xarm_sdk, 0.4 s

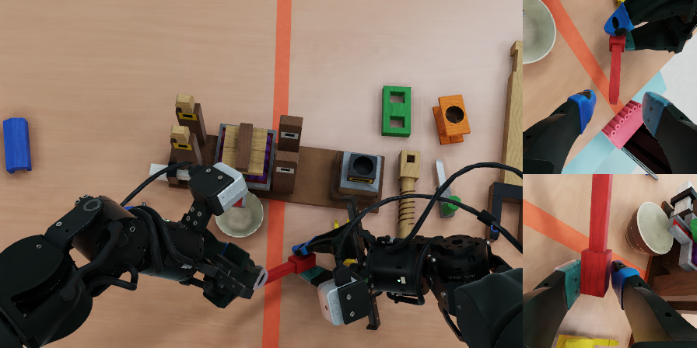R 202 -43 36, 13 83 -54, 79 24 56, 19. L 179 25 99, -2 -64 -77, -51 -65 56, 36. Camera 44 4 914, 29 1 -96, 3 -100 0
right.set_servo_cartesian([202.2, -42.9, 36.2, 133.5, -39.0, 140.1])
right.set_gripper_position(173)
left.set_servo_cartesian([179.1, 25.2, 99.0, 143.9, -18.6, -25.0])
left.set_gripper_position(334)

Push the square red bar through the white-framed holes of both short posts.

right.set_servo_cartesian([199.2, -40.3, 50.0, 142.0, -45.9, 119.7])
right.set_gripper_position(146)
left.set_servo_cartesian([184.1, 47.9, 103.7, 145.1, -35.6, -25.9])
left.set_gripper_position(497)
